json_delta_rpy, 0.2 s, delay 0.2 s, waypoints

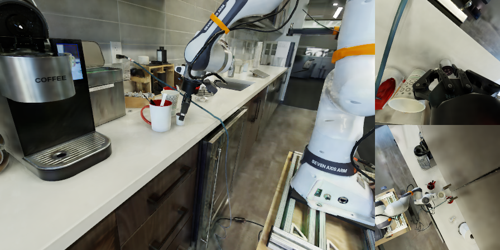R 525 -1 39, 18 11 -98, -54 84 0, 37. Camera 85 642 342, 49 -77 -40, -83 -56 6

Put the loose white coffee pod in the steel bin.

{"arm": {"position": {"x": 15.2, "y": -3.3, "z": 99.9}, "rotation": {"roll": 0.5, "pitch": -3.2, "yaw": -4.3}, "grip": 0.00}}
